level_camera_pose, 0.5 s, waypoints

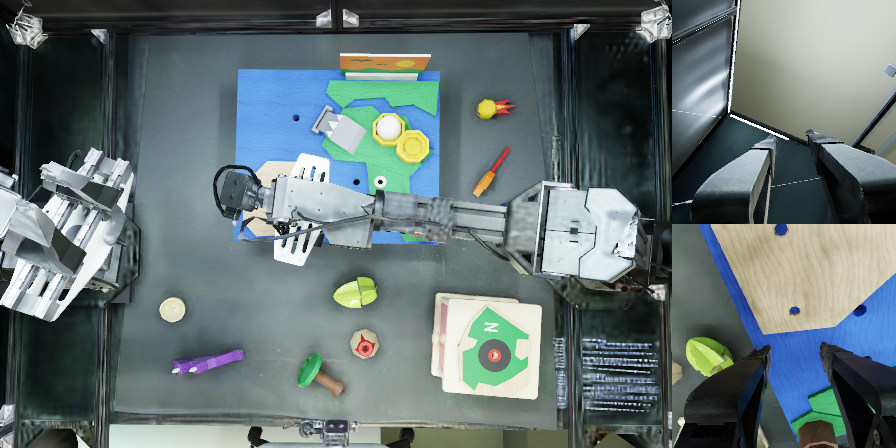R -46 727 52, 5 100 -1, 25 -1 97, 33. L -209 312 39, 24 -93 27, -29 -33 -90, 19. Camera 861, -2 100 5, 100 2 0
R489682263505600499525499597033 L448578260524407527471467410019

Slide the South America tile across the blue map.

R496683263504600500517499598034 L448578260525407526471467410020
